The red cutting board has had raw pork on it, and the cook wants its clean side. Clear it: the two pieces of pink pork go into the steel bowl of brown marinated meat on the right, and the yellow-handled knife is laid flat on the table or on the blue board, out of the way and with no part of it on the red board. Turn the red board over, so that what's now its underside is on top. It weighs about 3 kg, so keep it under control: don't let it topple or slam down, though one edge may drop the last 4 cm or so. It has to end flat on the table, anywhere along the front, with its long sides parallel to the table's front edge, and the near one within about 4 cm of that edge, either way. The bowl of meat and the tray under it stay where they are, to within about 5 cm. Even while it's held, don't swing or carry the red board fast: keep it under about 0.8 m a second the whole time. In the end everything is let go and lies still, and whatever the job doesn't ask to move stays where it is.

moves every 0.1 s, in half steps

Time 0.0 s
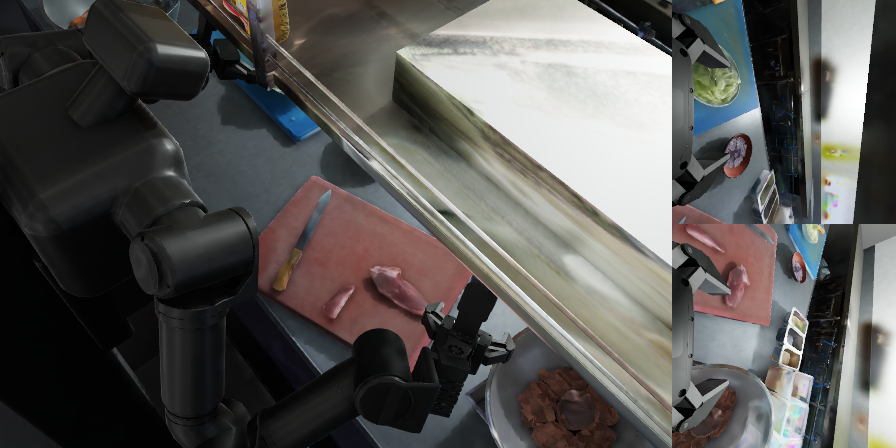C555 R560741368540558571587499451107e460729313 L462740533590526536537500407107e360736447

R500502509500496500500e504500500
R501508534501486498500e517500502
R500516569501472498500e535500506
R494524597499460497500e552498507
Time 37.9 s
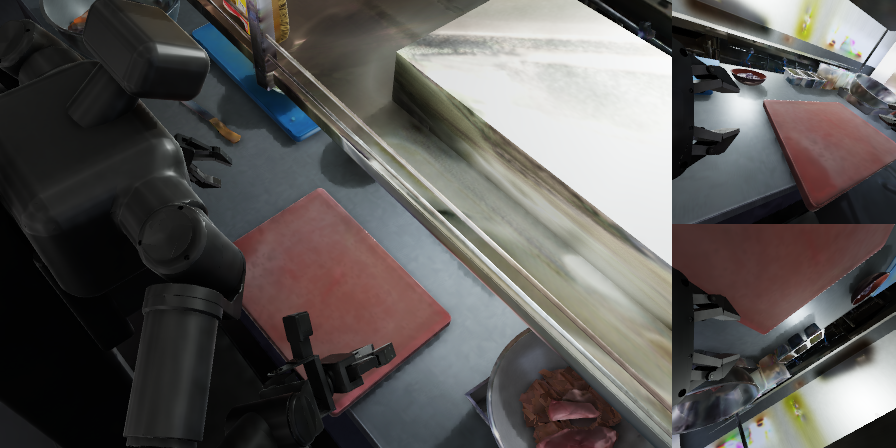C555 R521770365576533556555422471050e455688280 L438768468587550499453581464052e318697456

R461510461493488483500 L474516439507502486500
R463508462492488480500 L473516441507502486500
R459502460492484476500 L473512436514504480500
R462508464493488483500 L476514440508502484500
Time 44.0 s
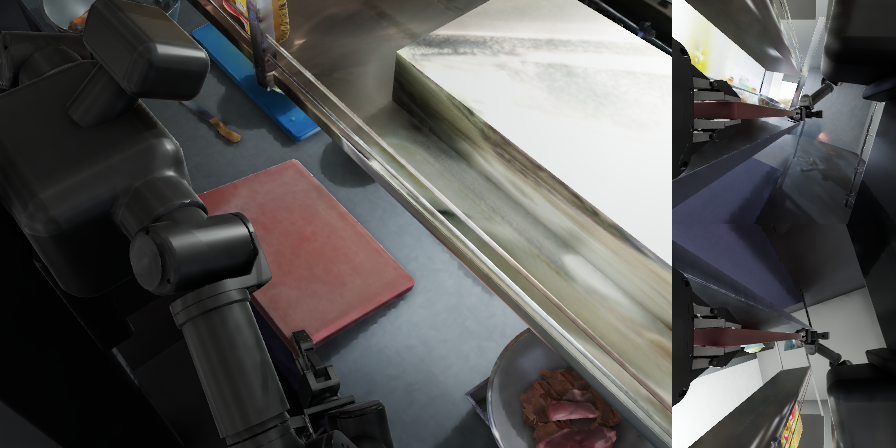C555 R481774375458505591522404516025e489699294 L421774450575502434481596482025e337707482

R498484523506466510490 L492484525493524501490
R499482524508466511490 L495484524494522499490
R506462520496478513490 L500464522490514511490
R510444516485490517490 L507446519487506523490
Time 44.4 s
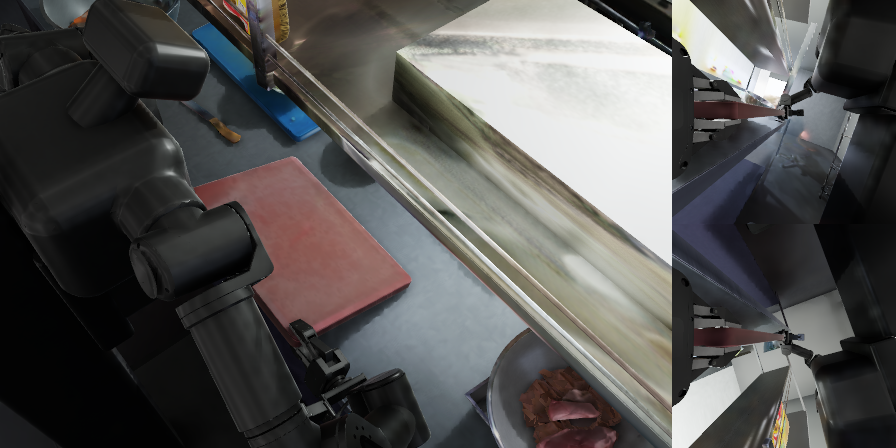C555 R481769378441501581528406522025e495703300 L420769454566501425473594477025e342706487

R511432510481496522490 L507434512482504524490
R506432505478498527490 L503436508478502527490
R505434503479498530490 L501436507477502529490
R504436502478498532490e533454500 L498438504477502529490e502448537
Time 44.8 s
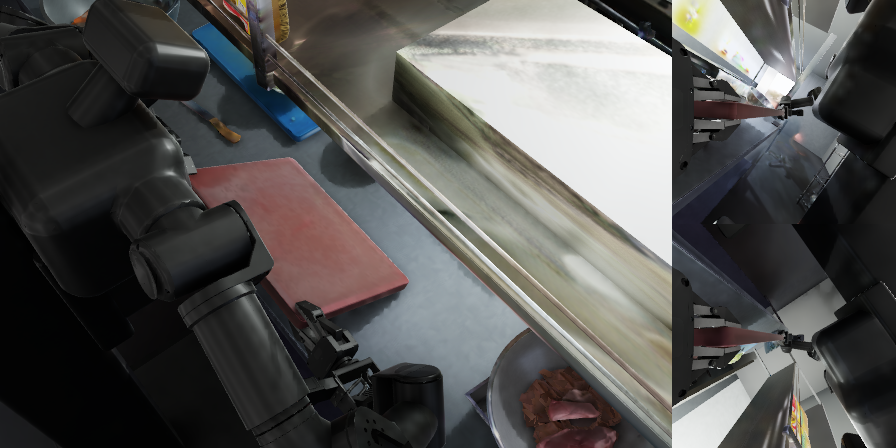C555 R483755380441502581545418535026e499696299 L423755456566502425456582464026e342699492

R503432499476498531490e538444500 L496436503477502529490e503440539
R502428496475496528490 L497432501476504531490
R501426498477496529490 L496432503476504531490
R501428498478496532490 L496434503479504530490
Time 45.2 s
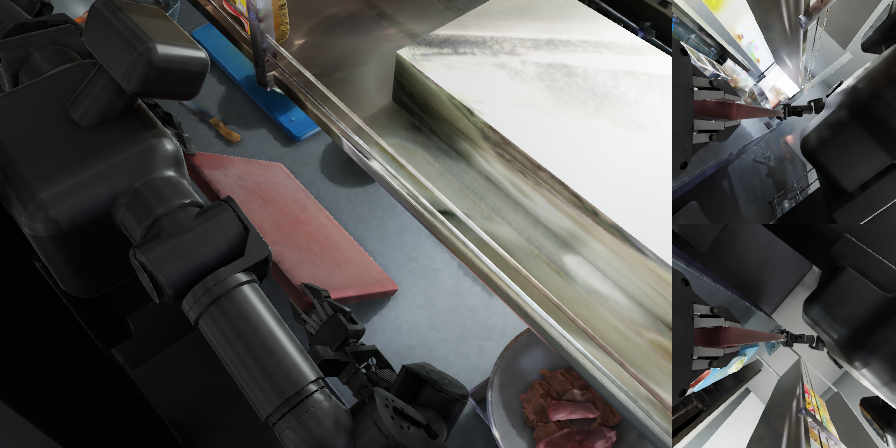C555 R485743382441504580559434547027e505686299 L424742457565502424442566452027e342688499

R501432498478496532490 L498440504479504530490
R499436497479496530490 L500442504477504529490
R499442497477498529490 L500448504477502529490
R500446500477498529490 L501452507479502530490
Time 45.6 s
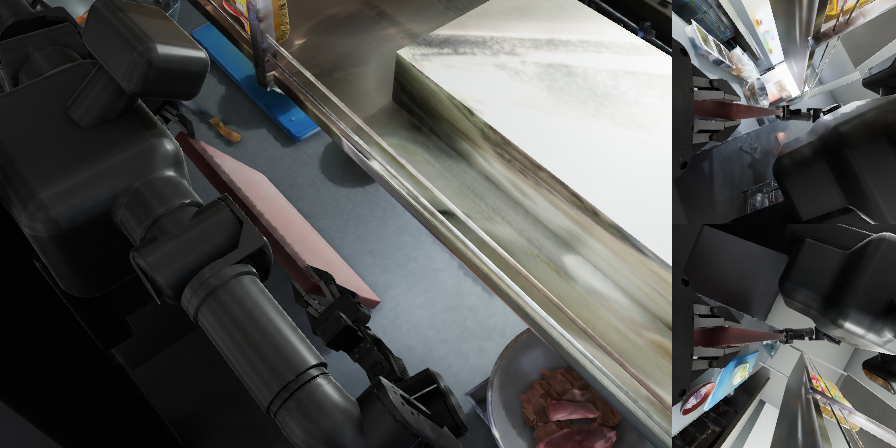C555 R487729383440504580572460557027e506675297 L425728458564502423429540442027e341677502

R517454515489494528514 L519462520479504521514
R535462528498492528506 L537470533477506511507
R533478529502498519500 L534482530483502503505
R537488533504498515500 L544488537485500499500
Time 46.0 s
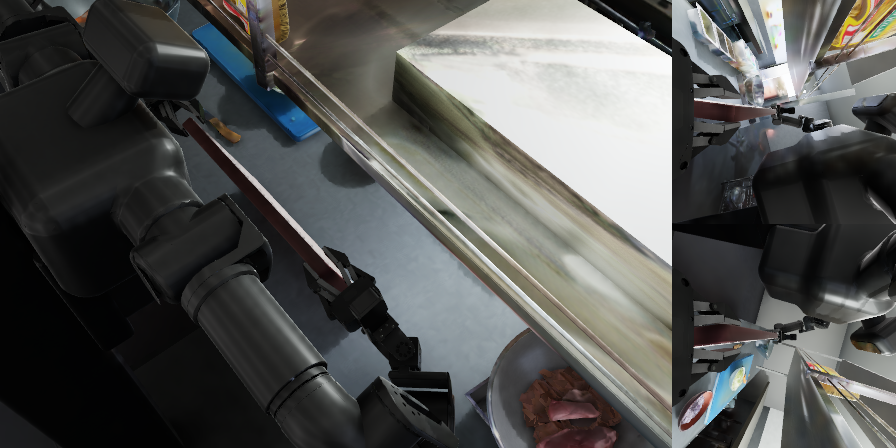C555 R492723387437497578576475560035e507675297 L430723462562497421424525440034e342677502

R547494540504496520500 L554496546482502500500
R550496539506498516500 L554496544485500499500
R543506534502498514500 L546502538486500502500
R541512531498500514500 L543508536487500505500
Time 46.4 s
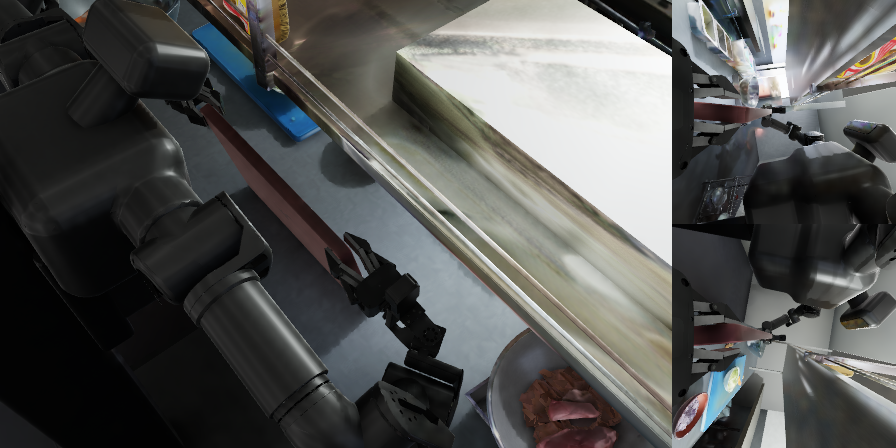C555 R500723394436487576577485562034e507685300 L439723469560488421422515439034e344687500

R534512527496500513500 L538508532488500506500
R527510522497500510500 L530506525489500504500
R523508518499500506500 L525504523492500503500
R518506513497500505500 L519504520495498502500
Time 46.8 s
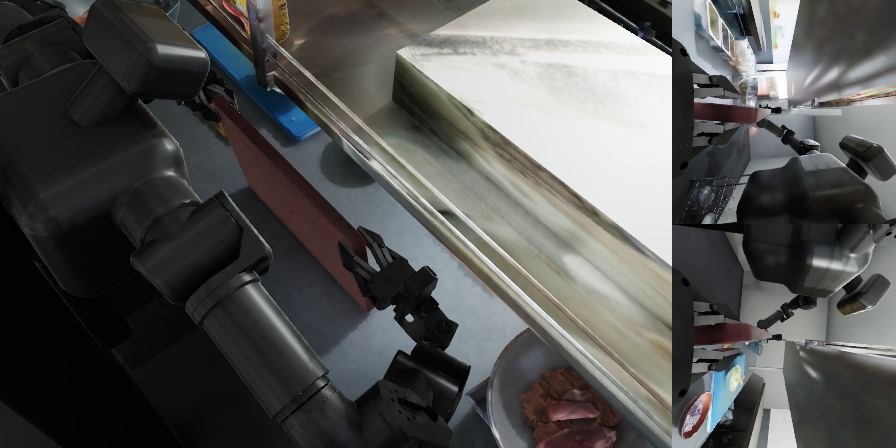C555 R506725399437484576578494563034e507690303 L445725474560483422422506438034e347694500

R515504510497500505500 L516500519496498503500
R512504508 L515500516
R510504507499500502500 L514500513499500502500
R510504507498500504500 L512500512
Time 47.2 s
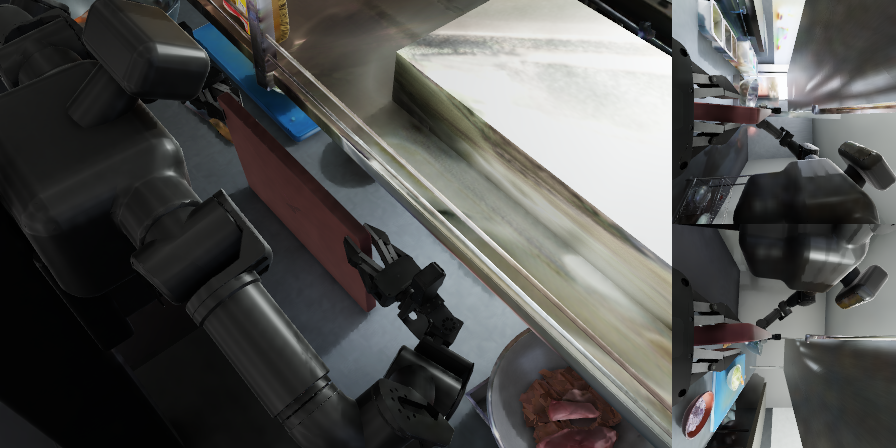C555 R508725401438483577578497562033e507691304 L447726476561483423422502438034e348695500

R509504504 L509500513499500502500
R509504504497500501500 L509498513496500503500
R509502504 L509498513
R505500503 L506498510
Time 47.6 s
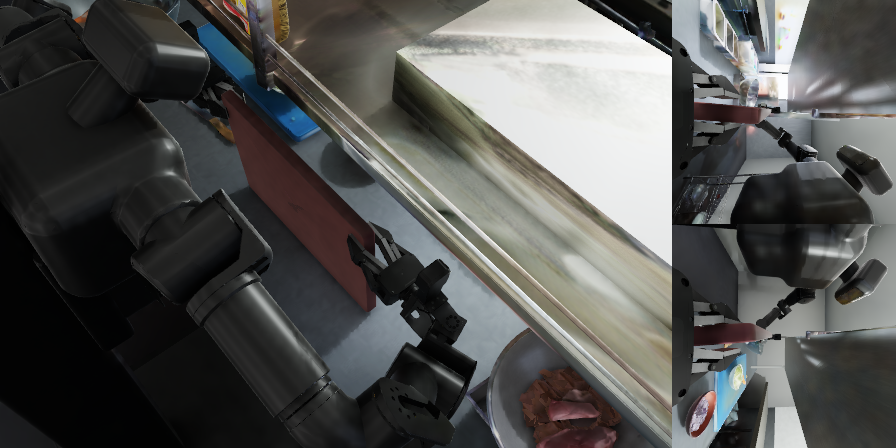C555 R510726402439483577578500562033e508692304 L449726477561482423421500438034e349696500

L504498506
L504498506
L504498506
L501498507
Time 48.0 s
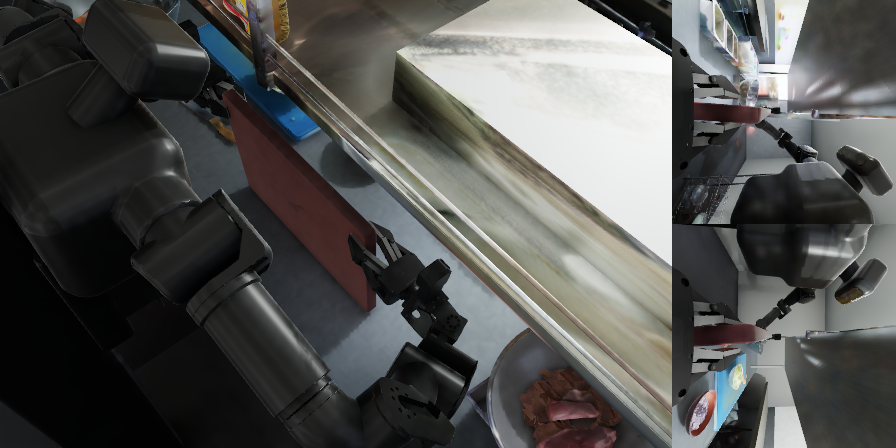C555 R510725402439483577578500562033e508692304 L449726477561482423421500438034e349696500

L500500504
hold
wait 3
R513500506503500508500 L508498511494498499500
R524500509506500516500 L519498520485498499500
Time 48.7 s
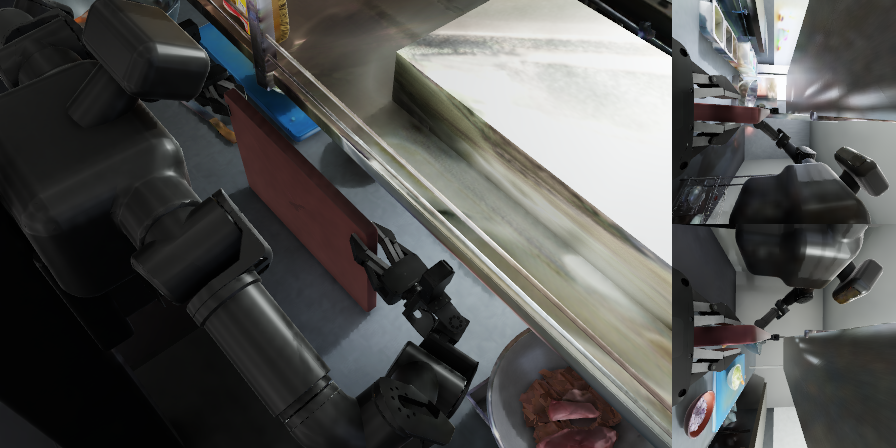C555 R512726402439480577578502563033e508694306 L450726479561480424422498438034e350698499

R543500521508502526500 L535498533474498499500
R558498528509502531500 L545498541468498498500
R561500536509504533500 L552500545465496499500
R561502538506504534500 L555502547465496499500
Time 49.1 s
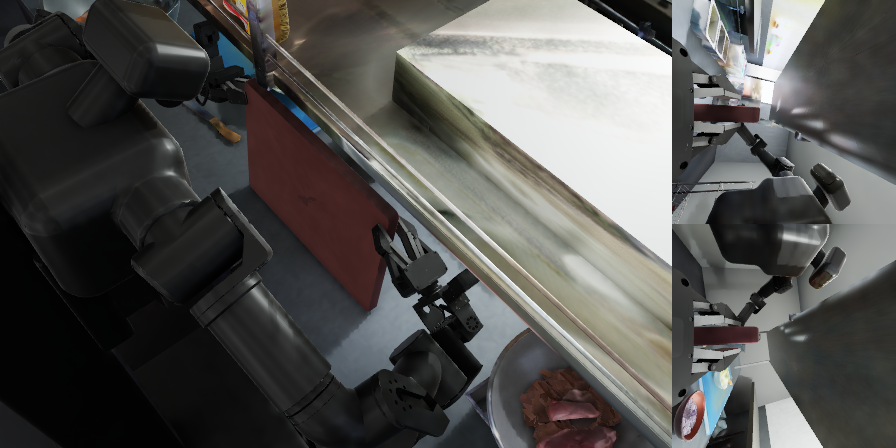C555 R523726408447462576577517562033e508703313 L459726488563462432423483438034e357707497

R561506538503504535466 L557506547466496501466
R562508541503506535466 L558510546467494504466
R534504525504504520476 L536506526480496504477
R534508525500504518476 L534508525482496505477
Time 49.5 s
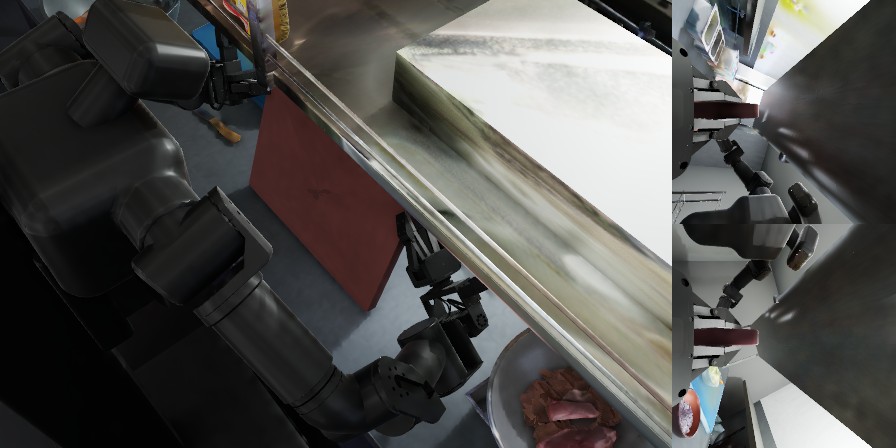C555 R533728415458452577574532560024e508709321 L468728496566452443426468441024e365714495

R550514535496506527476 L546514538476496508477
R539510530497504521490 L539510530481496507490
R537514529496504518490 L537516529484496510490
R547522536491504524490 L547524536477496516490
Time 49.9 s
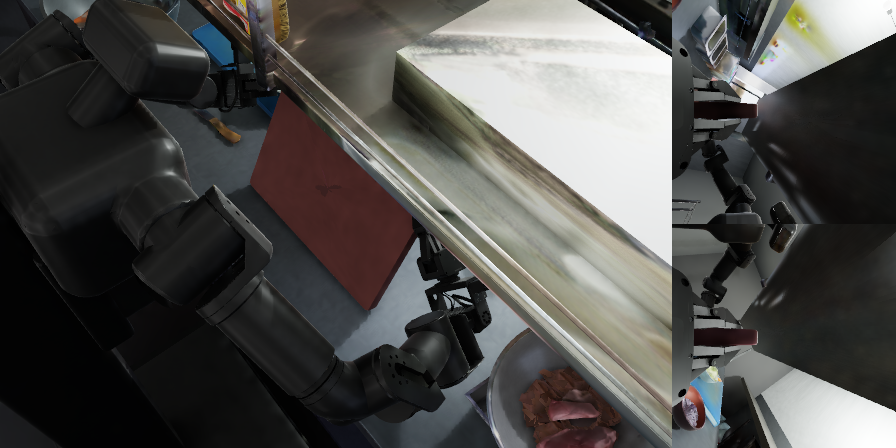C555 R542732421469449580569546556024e509712327 L477732503572449452431454445024e371717494

R537518529491504518490 L537518529483496512490
R519526516489502519490 L520526514486498515490
R513540511482500524490 L513540511480500524490
R499552502478498527490 L498552499478502527490
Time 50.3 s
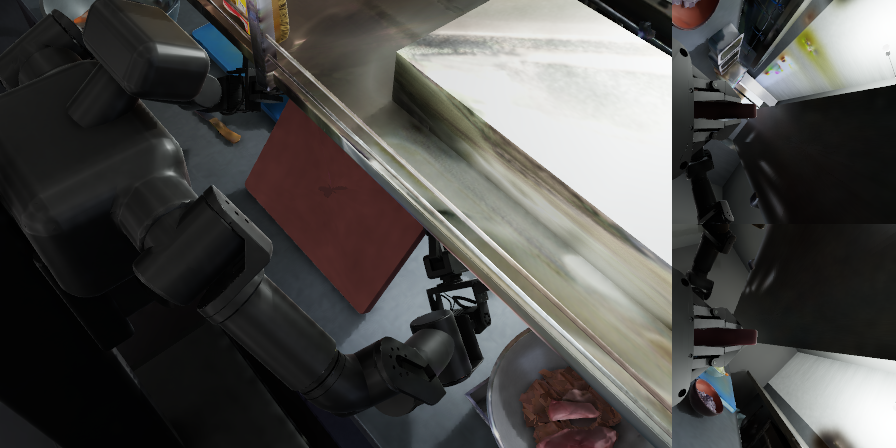C555 R546739425478455586561563548024e509713329 L481739506580454461440437451024e373717494

R486554493478500527490 L486554491478502527490
R474560485480500528490 L475560483478502527490
R467562480480498528490 L468564478478502527490
R478538485487498518490 L477540482488500516490
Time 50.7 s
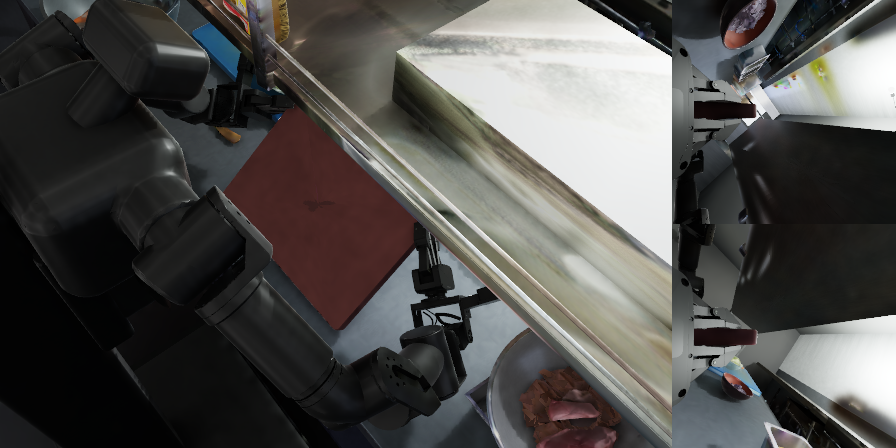C555 R543750423486464592548579538024e507713325 L478750504587464466452421461024e369717494

R478538485488500516490 L477540482488500516490
R474550485483500521490 L476550482483500521490
R476544486487500518490 L476544484488502516490
R483538490484502515490 L483540485489500519490
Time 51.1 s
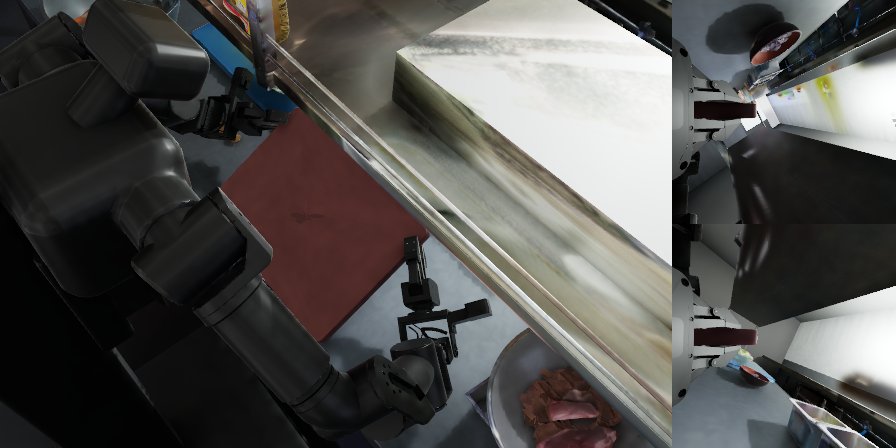C555 R538760420490472596538588529024e505713322 L473759501591473469463412469024e365716492

R486544493476504517490 L486546489489496528490
R485546490472504517514 L486546487489496532514
R489538495471506515500 L492536489492496531500
R497524505472506513512 L503524495494494531513
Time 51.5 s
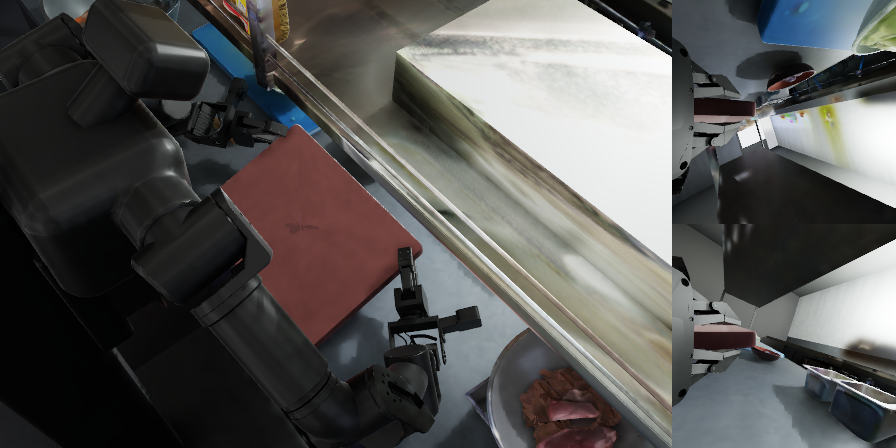C555 R536772419497496600527596505038e505710317 L472771499597497475490404475037e360713493

R502518510470506512500 L509518500496494531500
R508512515471506510500 L513514504497496530500
R509510518473504509500 L517510506498496528500
R511504519477504507506 L519508507499496524507
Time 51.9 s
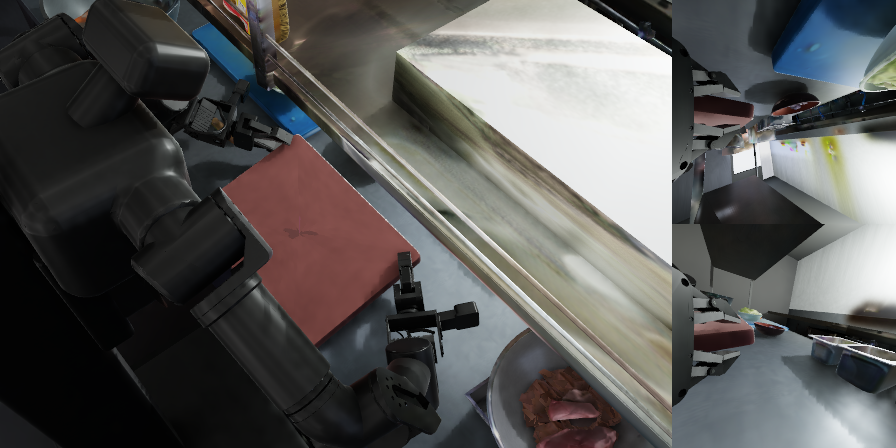C555 R537779420500522598519596479042e506706314 L473779500595521479516404477042e358710495

R510500520480504506506 L519504507500496522507
R509498522480504504507 L520502505500496522508
R509496522483502503500 L518500504501498521500
R509494522485502504505 L519500502500498518506
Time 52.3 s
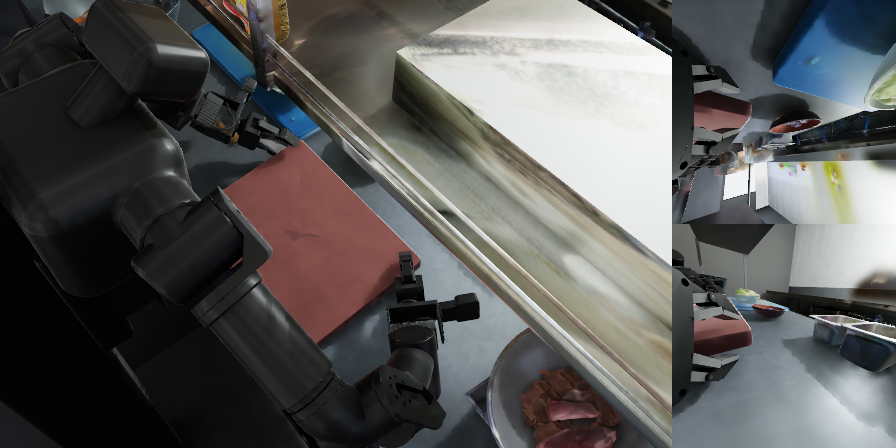C555 R537784421502540592514591461053e508704314 L475783500590539482535409478053e359709497

R508494524483502503500 L519502502500498518500e508504502
R506492525483502503507 L520502501502500519508
R508490526485502504505 L521502499500498518506
R505488527489500504506 L519498498500498513507
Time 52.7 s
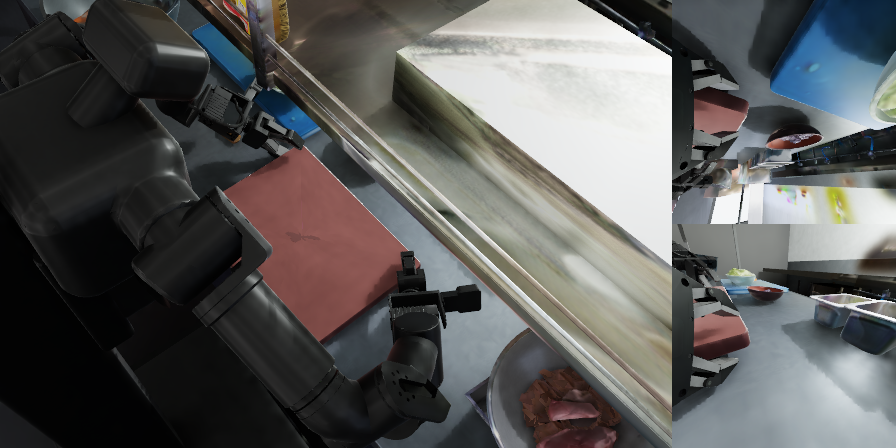C555 R539788422502555584511583445062e509704315 L476786501583554484550416478062e361709497

R502484528495500502500e500508509 L518496495500500509500
R505484518e497508505 L508496502
R508488506 L502498505
R512488497 L494498513
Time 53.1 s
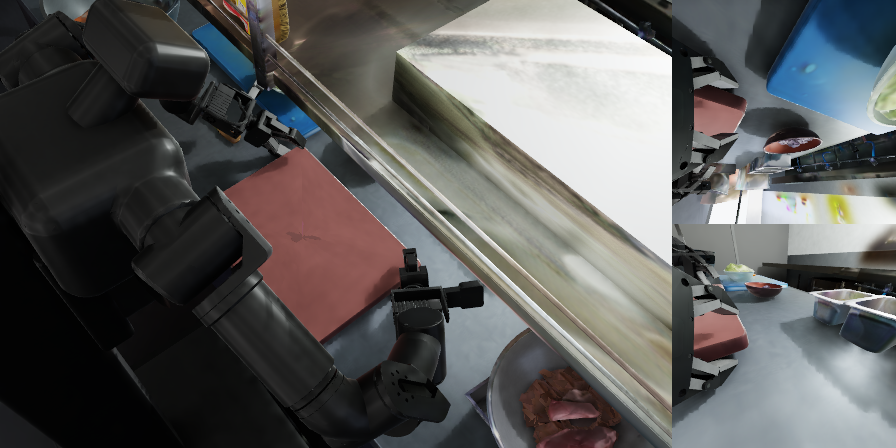C555 R540788422502557582510582443065e509704316 L477787502581556484552418478065e362709497

R517488493 L488496516
R513488495 L489496513
R513488495 L489500513
R510494494 L489500513
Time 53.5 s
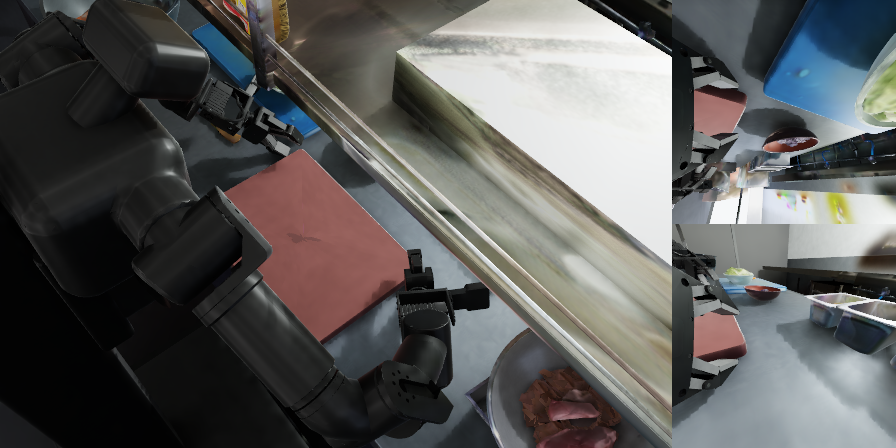C555 R542787421502555583511583445065e509704316 L475786505582555483551417478065e361708498

R511500487 L489502514
R508500488 L490500511
R507500490 L491500509
R506500492 L490500511
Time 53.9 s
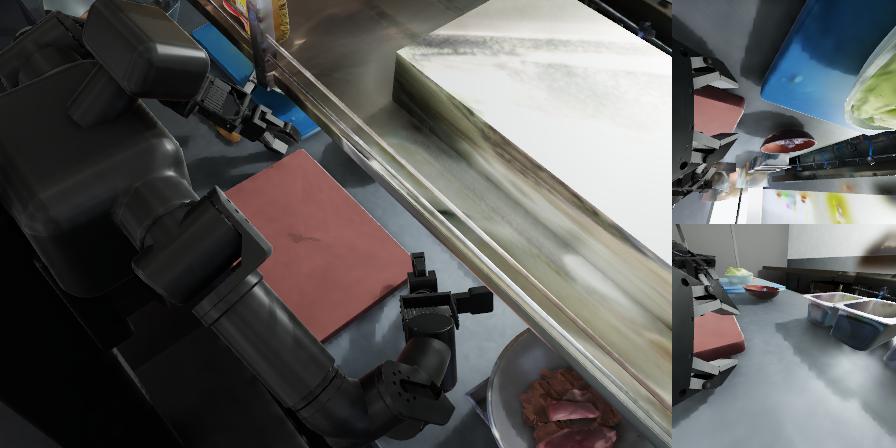C555 R544787419502555583511583445065e510703316 L474786506582555484552417478065e361707498

R507500490 L490502511
R507500490 L491500509
R505500494 L495500506
L496500503
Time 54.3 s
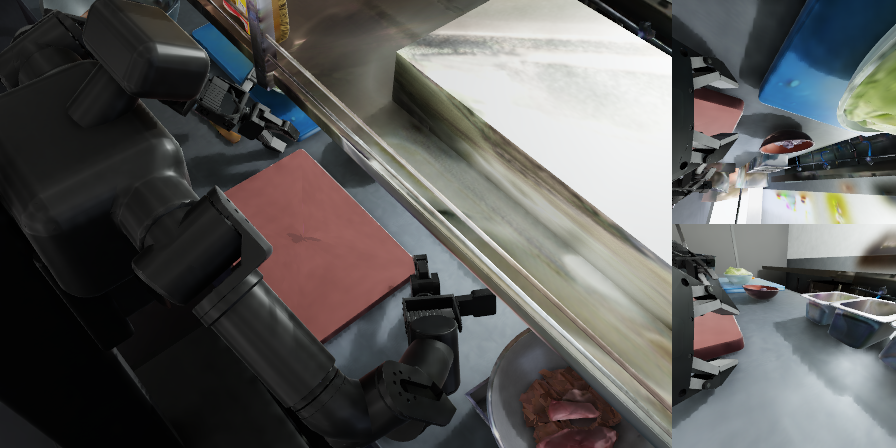C555 R545787418502555583510583445065e510702315 L473786508582555484552417478065e360707499

hold
hold
R496484489 L487484498
R492468480 L478468496
R484450468 L464452496
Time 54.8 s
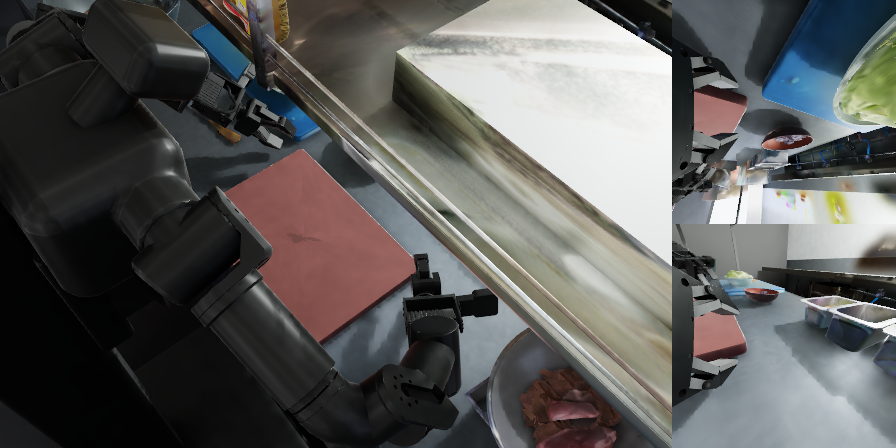C555 R544782416502555584510583445065e510698312 L470781507582555484551417478065e357703500

R478438458 L455440492
R481446462 L457448493
R483460470 L466460493
R487482485 L481480493
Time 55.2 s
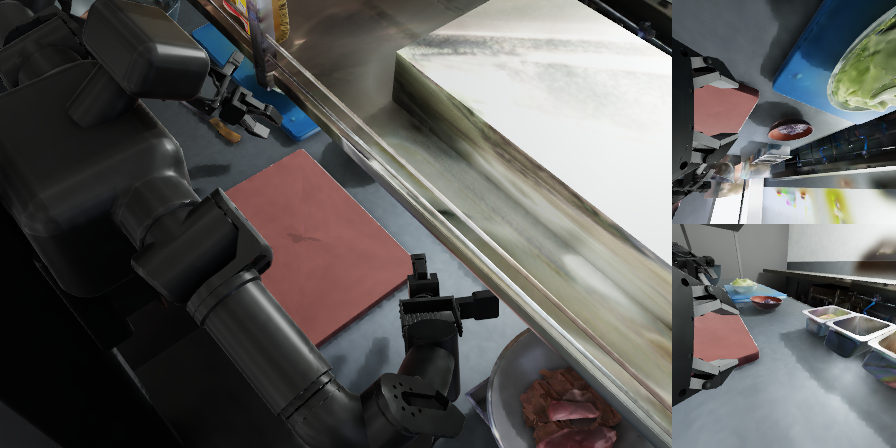C555 R542772409502555583510583445065e510688304 L464772506582555484552417478065e350693502

R494496495 L492496498
R494502499 L496502498
R496500500
R496500500
hold
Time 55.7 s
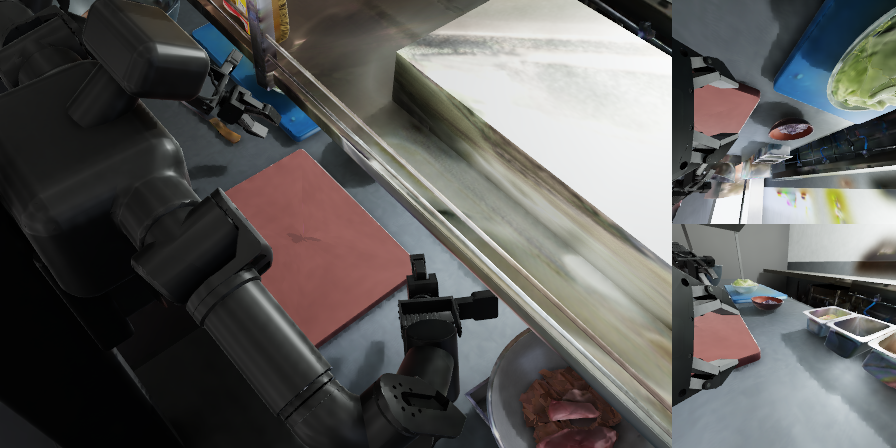C555 R541771409502555583510583445065e510687304 L463771506582555484552417478065e349692502

hold
hold
hold
hold
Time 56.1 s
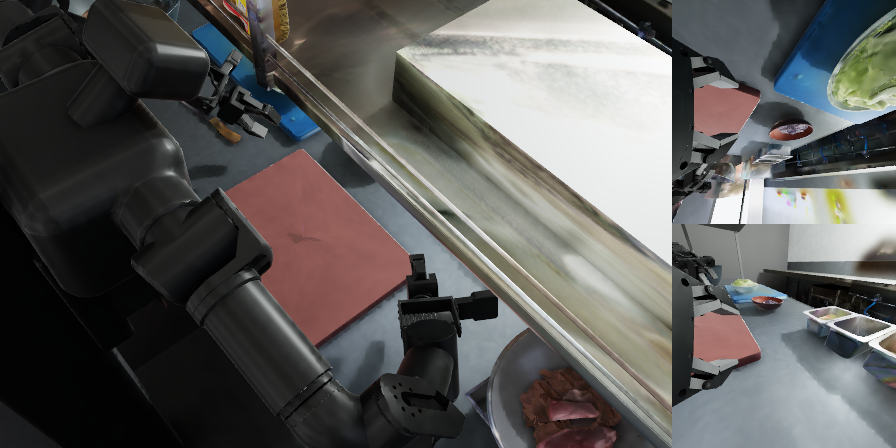C555 R541771409502555583510583445065e510687304 L463771506582556484552417478065e349692502

hold
hold
hold
hold
